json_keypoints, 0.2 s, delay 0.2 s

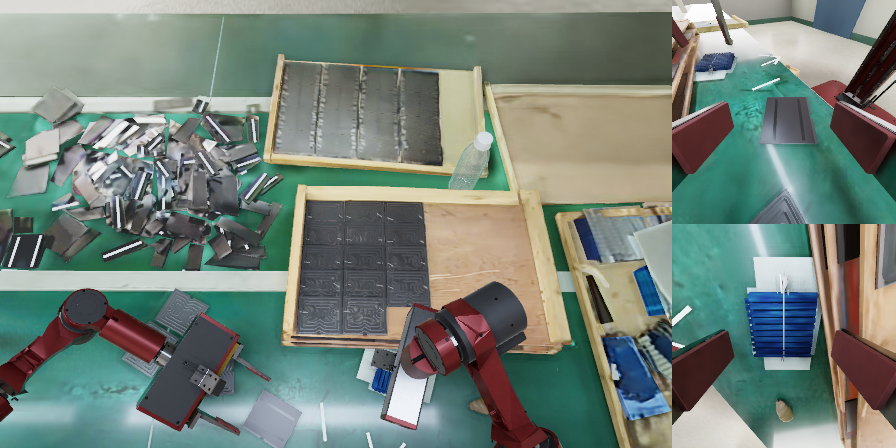R 477 -92 58, 0 0 -100, 95 -31 0, 80. L 431 161 56, -42 -78 -47, -88 47 -1, 84. Camera 404 8 804, 42 1 -91, 1 -100 -1
{"right": {"points": [476.0, -92.4, 178.3, 429.0, -77.0, 58.1, 524.2, -107.9, 58.6]}, "left": {"points": [481.2, 254.6, 111.8, 385.4, 185.6, 55.4, 476.9, 136.4, 56.0]}}

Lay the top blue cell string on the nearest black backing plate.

{"right": {"points": [477.0, -91.4, 174.2, 430.2, -76.6, 54.1, 524.2, -106.8, 54.4]}, "left": {"points": [478.2, 255.1, 106.3, 383.3, 185.3, 50.1, 473.9, 137.3, 50.3]}}
